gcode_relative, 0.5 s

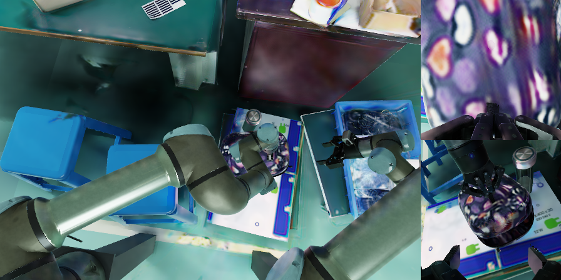R 511 -436 417, -7 59 -81, 92 -29 -28, 87. L 529 -251 281, 3 -24 -97, 99 12 0, 1. Camera 230 1 1530, 24 3 -97, 14 -99 1

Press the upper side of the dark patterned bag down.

T2 G91 G1 X-0.8 Y-3.5 Z-2.0 A-0.1 B0.0 C0.0 S0.0
